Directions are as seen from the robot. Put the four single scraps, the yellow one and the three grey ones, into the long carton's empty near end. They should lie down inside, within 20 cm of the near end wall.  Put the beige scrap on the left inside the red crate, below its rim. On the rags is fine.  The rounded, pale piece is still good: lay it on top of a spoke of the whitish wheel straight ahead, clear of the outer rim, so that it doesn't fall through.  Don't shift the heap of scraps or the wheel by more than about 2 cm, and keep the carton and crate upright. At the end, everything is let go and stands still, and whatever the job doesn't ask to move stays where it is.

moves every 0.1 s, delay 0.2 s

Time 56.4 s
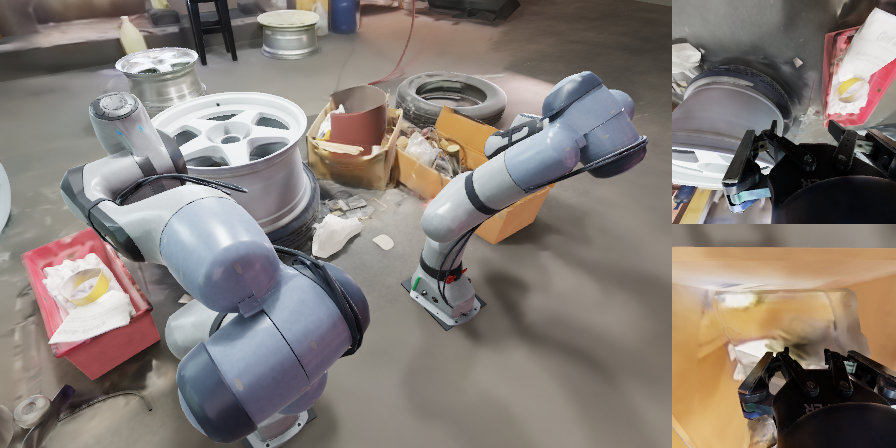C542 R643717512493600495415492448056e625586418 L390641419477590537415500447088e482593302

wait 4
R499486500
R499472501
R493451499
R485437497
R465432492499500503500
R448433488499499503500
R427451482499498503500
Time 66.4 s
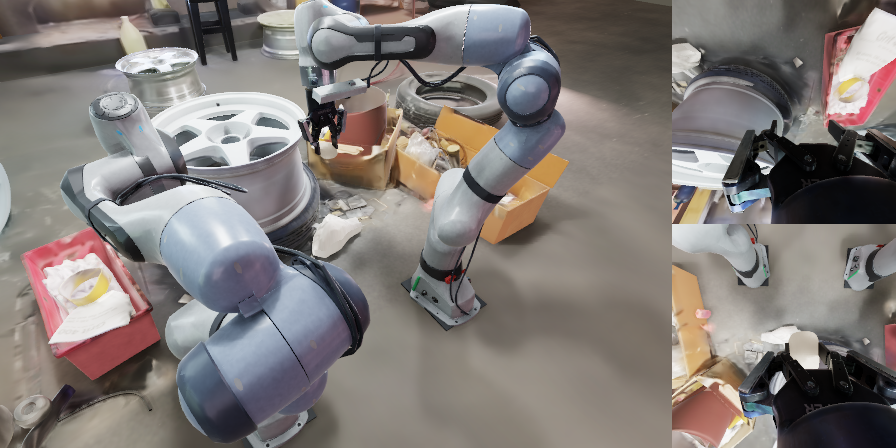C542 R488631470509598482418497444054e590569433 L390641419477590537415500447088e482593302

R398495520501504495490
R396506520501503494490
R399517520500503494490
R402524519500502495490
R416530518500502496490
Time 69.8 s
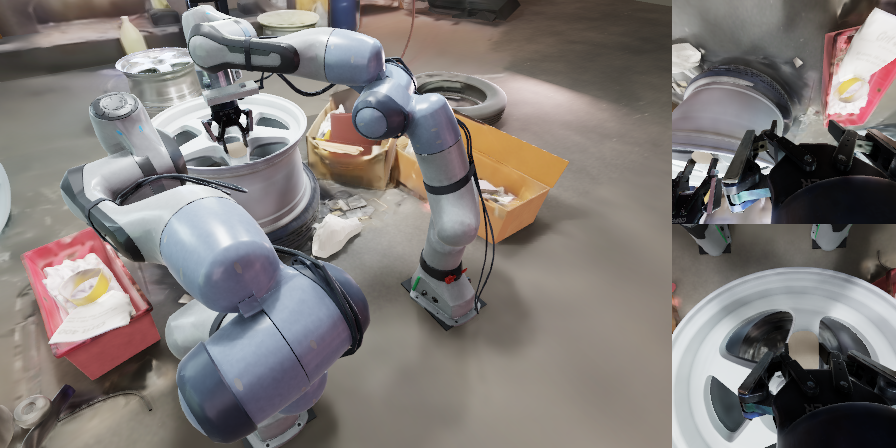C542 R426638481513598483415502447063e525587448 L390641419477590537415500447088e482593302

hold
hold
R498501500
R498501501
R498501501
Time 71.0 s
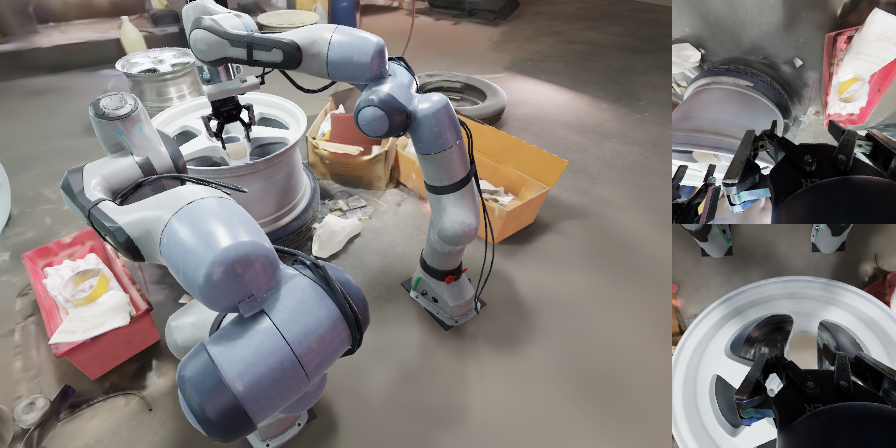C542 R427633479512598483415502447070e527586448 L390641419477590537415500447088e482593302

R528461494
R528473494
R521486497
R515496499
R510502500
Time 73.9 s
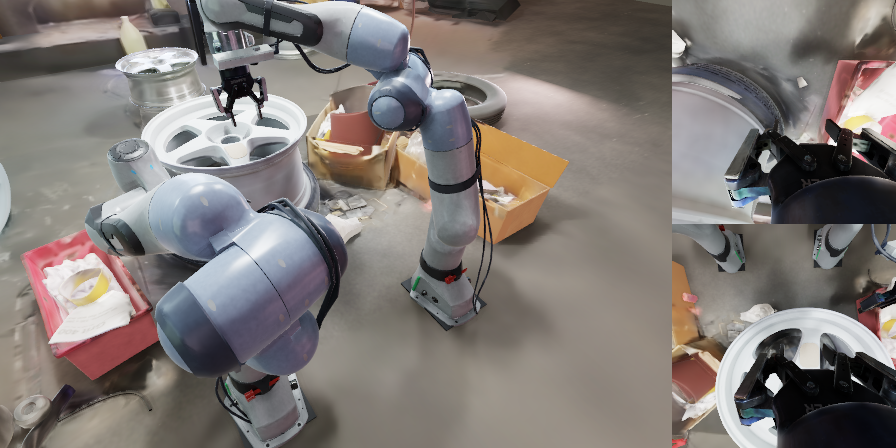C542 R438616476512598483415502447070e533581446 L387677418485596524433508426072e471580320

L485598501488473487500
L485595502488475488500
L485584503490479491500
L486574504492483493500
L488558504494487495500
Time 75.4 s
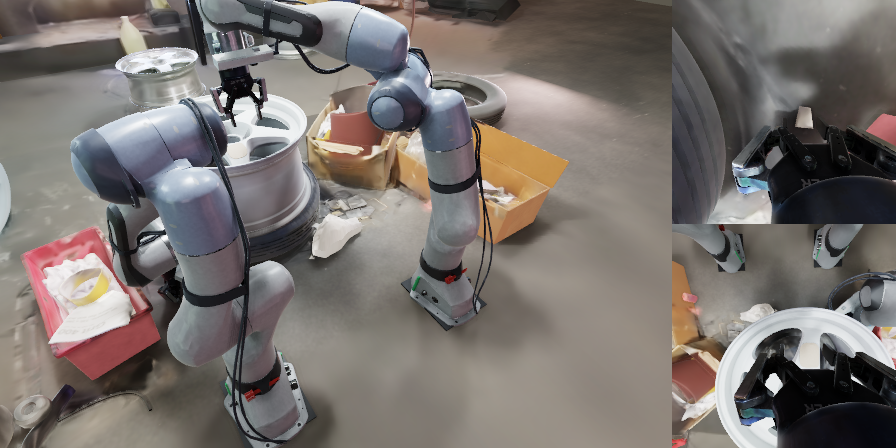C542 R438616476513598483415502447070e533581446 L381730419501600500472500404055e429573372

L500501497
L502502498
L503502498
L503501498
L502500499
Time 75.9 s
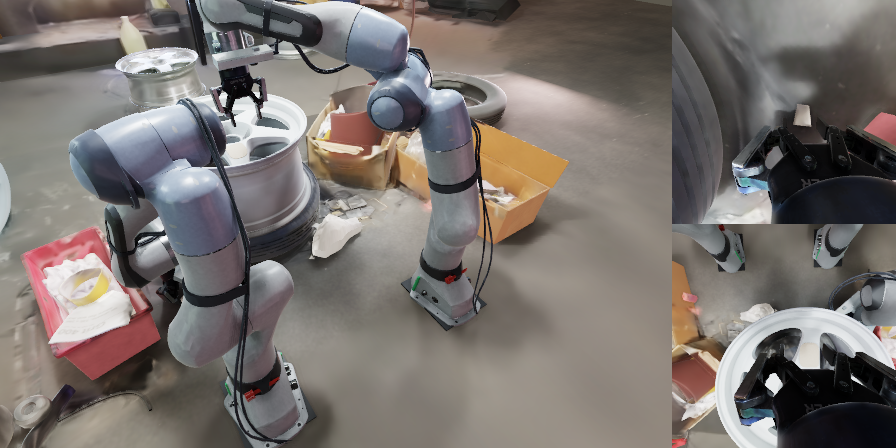C542 R438616476513598483415502447070e533581446 L380730419500600500473500404055e428573372

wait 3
L501500499
L502501498500502500500
L502503498
L502504498
L501504499
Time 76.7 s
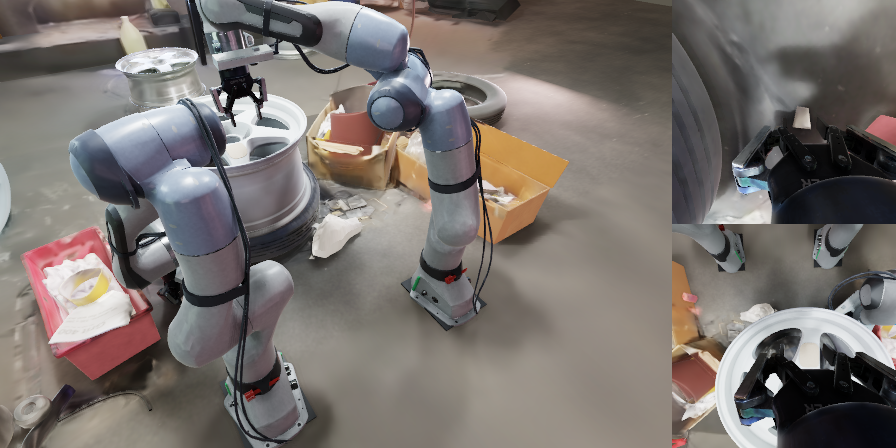C542 R438616476513598483415502447070e533581446 L381730418500600500473500404055e428573372

L500504499
L500504499
L500503499
L500503500
L499502500
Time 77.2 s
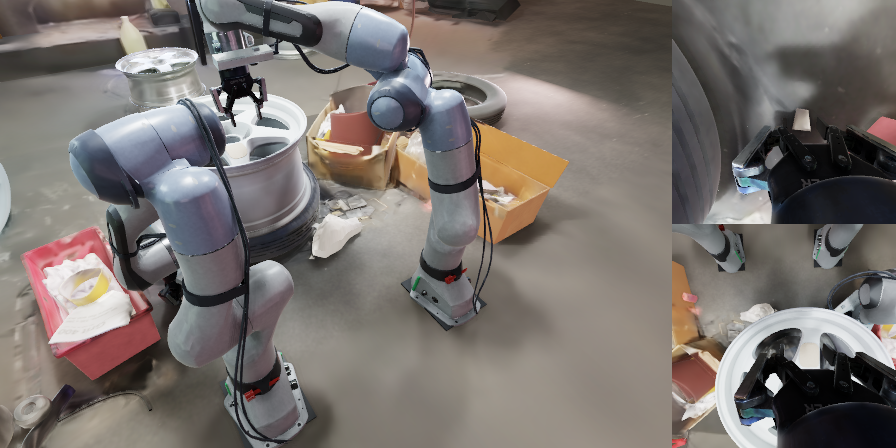C542 R438616476513598483415502447070e533581446 L381731418500600500473500404055e428573372

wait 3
L499501500500501500460
L499500500500501500460
L499500500500501500460
L499500500500500500463
L499500500500500500477
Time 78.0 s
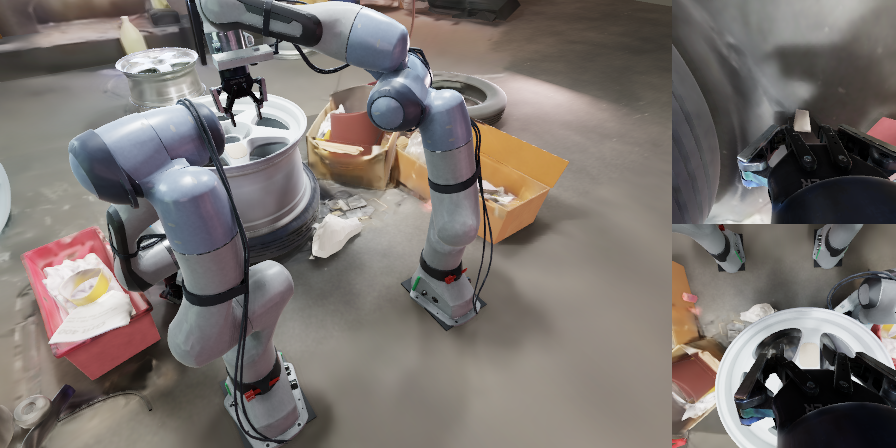C542 R438616476513598483415502447070e533581446 L382732418500600500472500404023e427573372

L499500500500500500477
L499500500500500500477
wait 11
L496487503
L492474505
L484454509
L478436512
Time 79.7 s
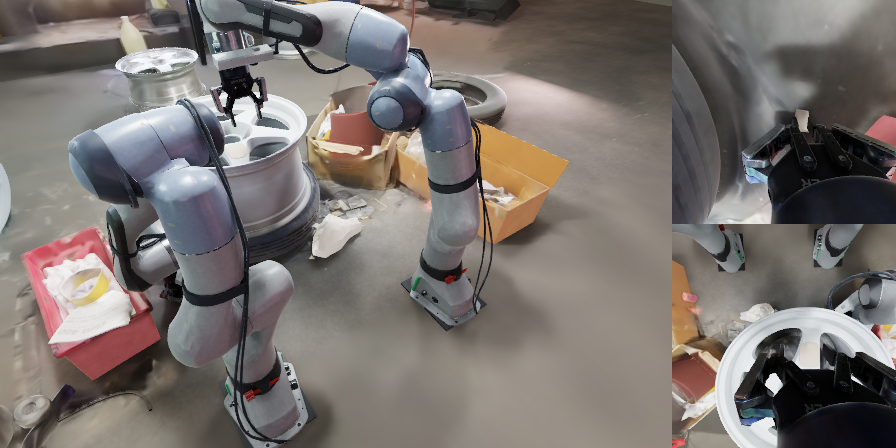C542 R438616477513598483415502447070e533581446 L380731418500600500472500404023e429573371

L470421514
L465413515501499500490
L459415514501498500490
L455420514
L446432512500497500490
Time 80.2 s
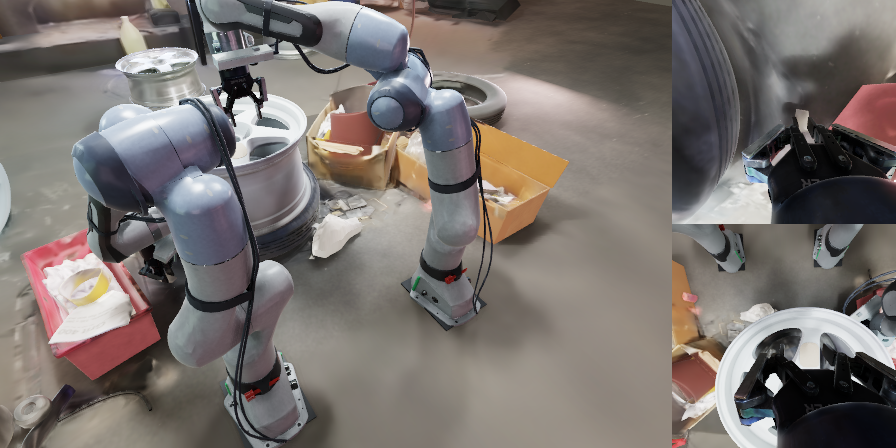C542 R438616477513598483415502447070e533581446 L367707425500600500472500404023e435570364

L439442510500497499490
L429459506500497499490
L421475502499497498490
L416496500499498498490
L414511499499498497490
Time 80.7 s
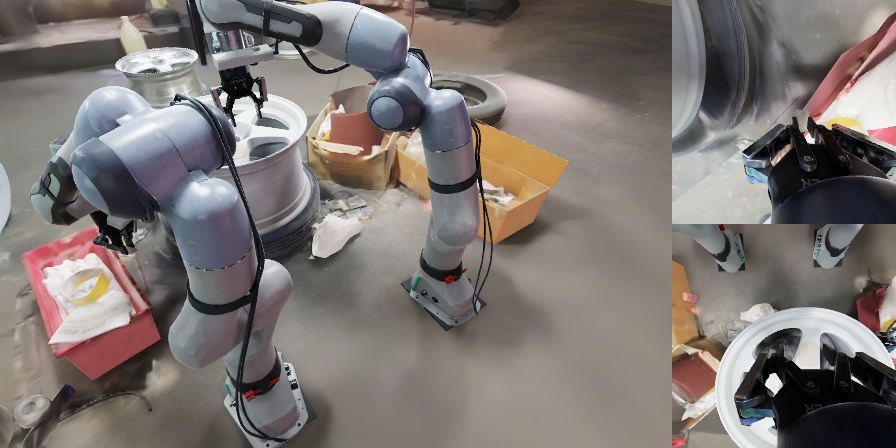C542 R438616477513598483415502447070e533581446 L346686427498600501475500403023e434570362

L417525500499498496490
L422533501500498496490
L435535504500499496490
L448534506501499497490
L464529509501499497490
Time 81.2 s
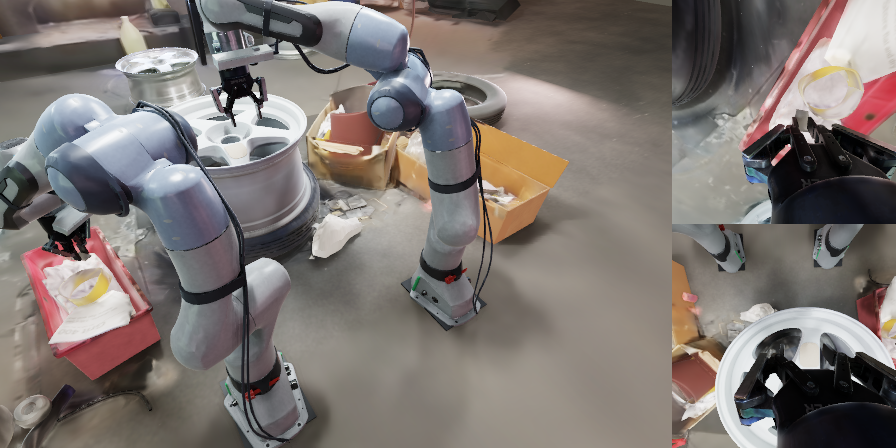C542 R438616477513598483415502447070e533581446 L315690422497600499477499403023e416578372

L475523510
L485516511
L490512510
L495506509503500499490
L498502508503500499490
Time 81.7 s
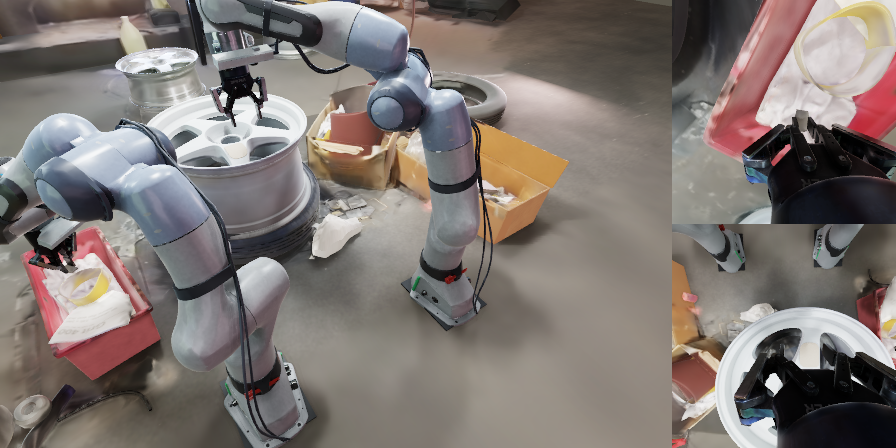C542 R438616477513598483415502447070e533581446 L302702422499600498478497403023e403587379

L500499508503500499490
L501497508503499499490
L502497508503499499490
L502498508503499499490
L502499506
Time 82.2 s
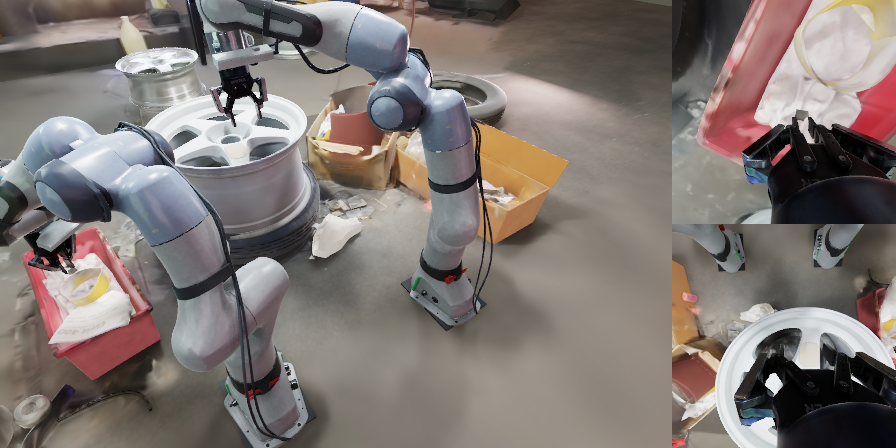C542 R438616477513598483415502447070e533581446 L301703423499600498477498403023e402589379

L502499505
L502499503
L502500502
hold
hold
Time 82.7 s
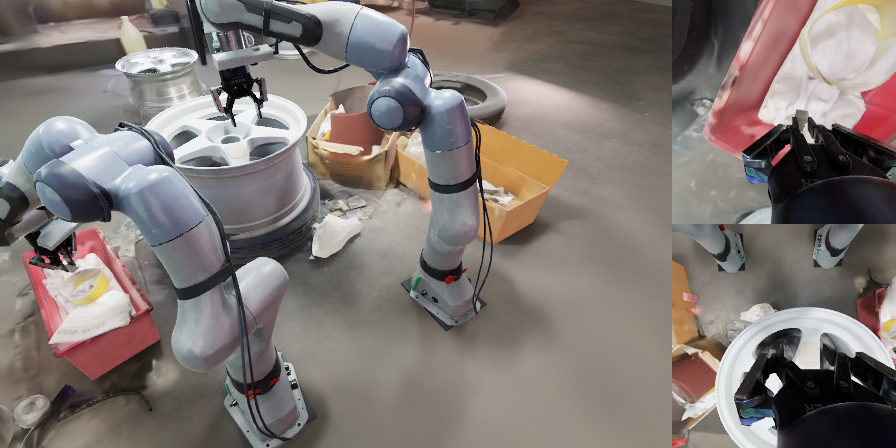C542 R438616477513598483415502447070e533581446 L301703424500600500478500402023e402589380

hold
hold
hold
L500500499500500499516
L500500499500500499516
L500500499500500499516
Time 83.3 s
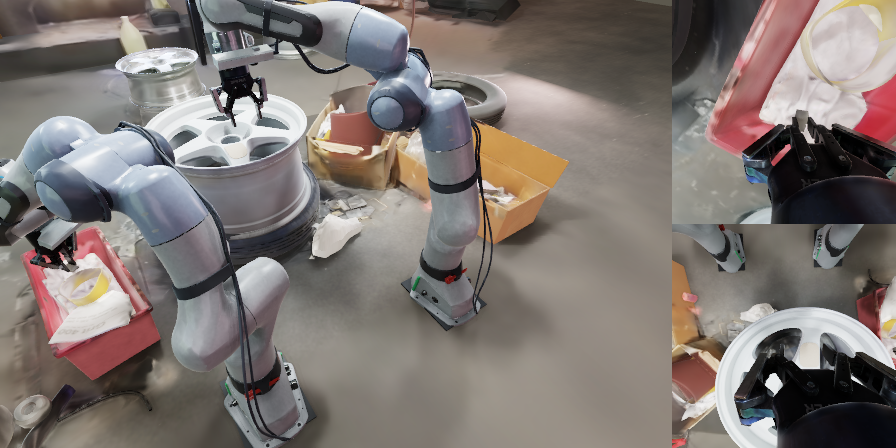C542 R438616477513598483415502447070e533581446 L301703425500600500478500403023e402589380

L500500500500500500509
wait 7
L500490500
L500481500
L500466499
L502454498
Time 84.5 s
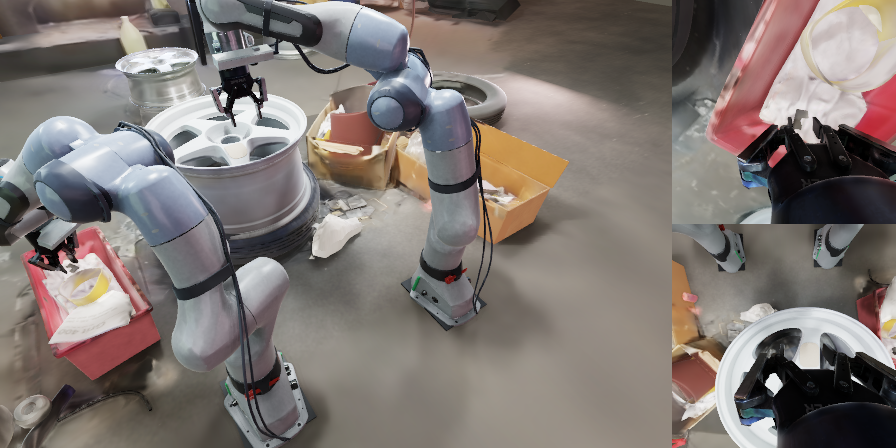C542 R438616477513598483415502447070e533581446 L301702425500600500478500403039e402589379

L503441497
L504433495
L504437494
L503444493
L502457492
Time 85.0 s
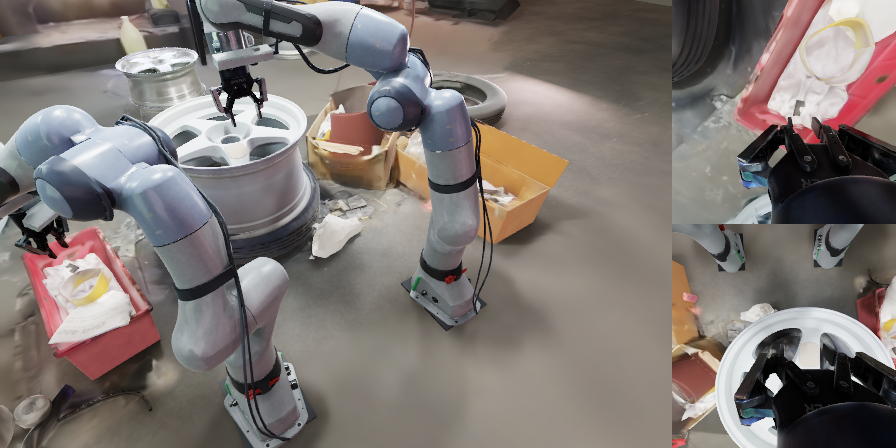C542 R438616477513598483415502447070e533581446 L301683426501600502477502403039e405585377

L501467492497499500500
L501481492497499500500
L500490492496499501500
L500496492497499501500
L500499492497499501500
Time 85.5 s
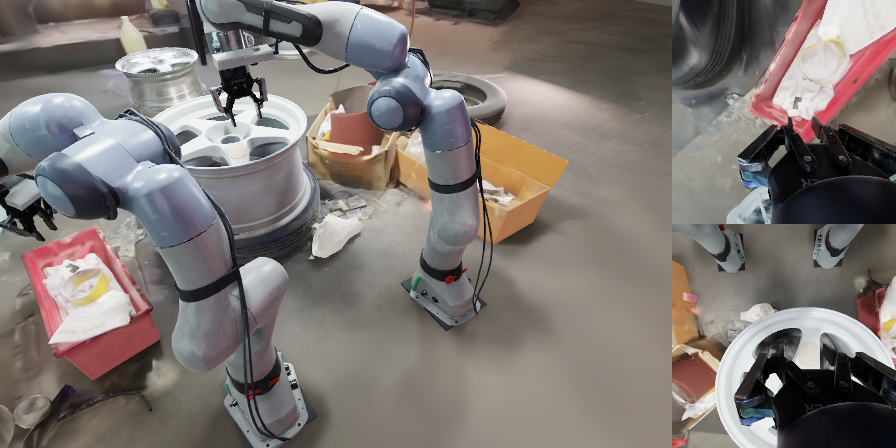C542 R438616477513598483415502447070e533581446 L301670426501600503477503403039e408582375

L500499492497499501500
L500499492497499501500
L500499492497499501500
L501499495497499501500
L502499498
L503499500
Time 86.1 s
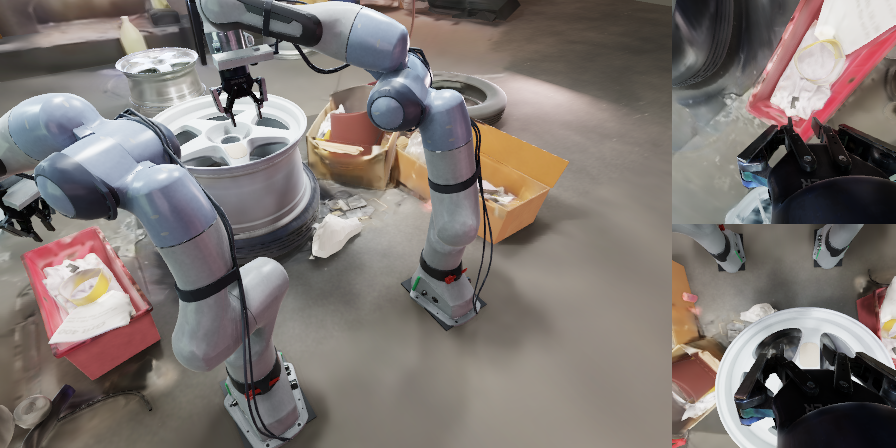C542 R438616477513598483415502447070e533581446 L301671424501600501477501403039e408582375

L503498501
L502499501
hold
hold
hold
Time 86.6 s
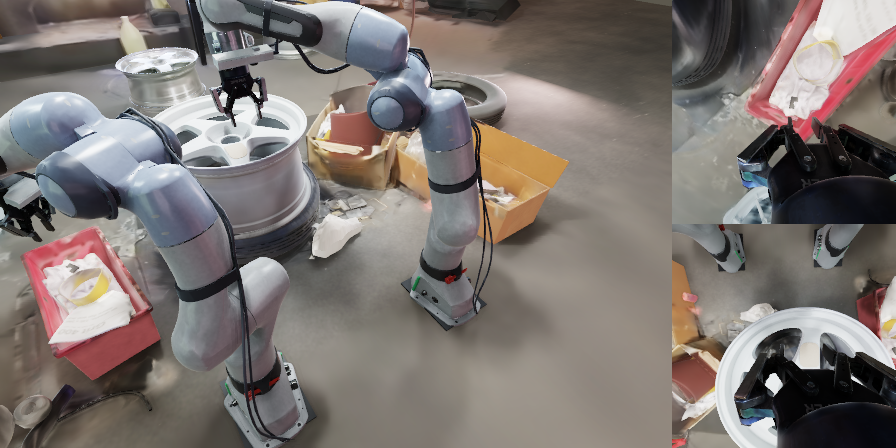C542 R438616477513598483415502447070e533581446 L301670425500600500478500403039e408582375

hold
hold
hold
hold
hold
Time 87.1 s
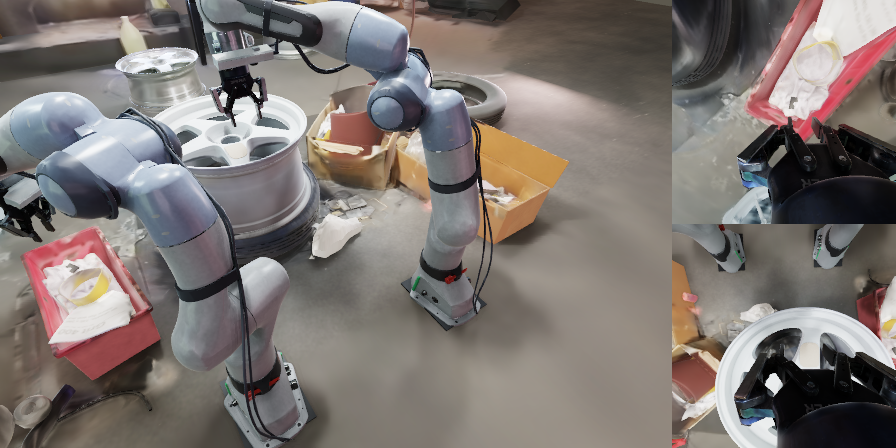C542 R438616477513598483415502447070e533581446 L301670424500600500478500402039e408582375

hold
hold
hold
hold
hold
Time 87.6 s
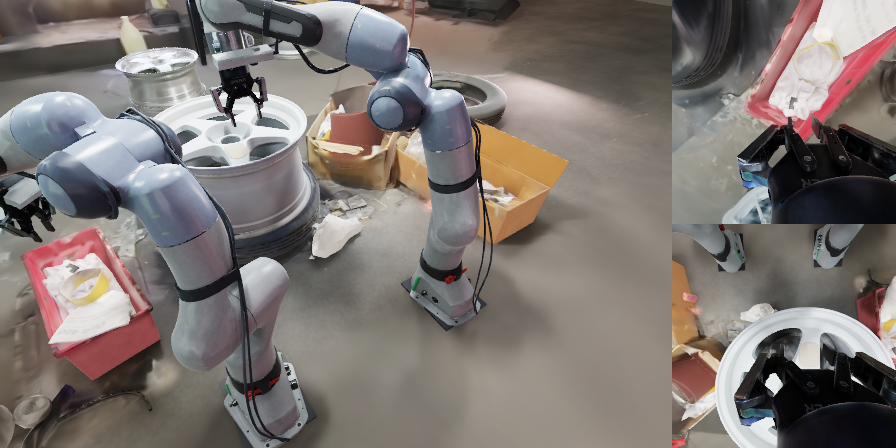C542 R438616477513598483415502447070e533581446 L301670424500600500478500402039e409582375

hold
hold
hold
hold
hold
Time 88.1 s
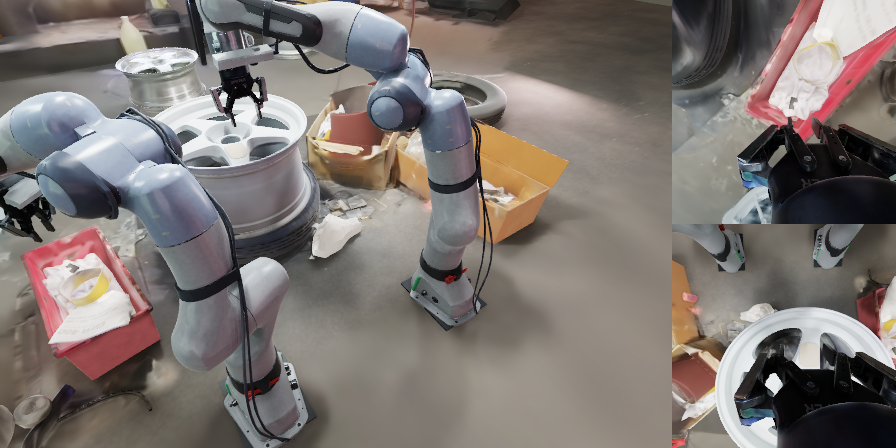C542 R438616477513598483415502447070e533581446 L301670424500600500478500402039e409582375

done
